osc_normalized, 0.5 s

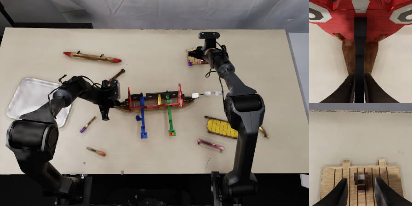R 587 -237 53, 65 4 -76, 5 -100 -1, 31. L 323 140 55, 4 -50 -87, -100 -9 1, 9. Camera 7 2 933, 34 -2 -94, 0 -100 2

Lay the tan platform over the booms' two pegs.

[0.084, 0.008, -0.102, 0.000, 0.005, 0.001, 0.33, 0.000, 0.000, 0.000, 0.000, 0.000, 0.000, 1.00]
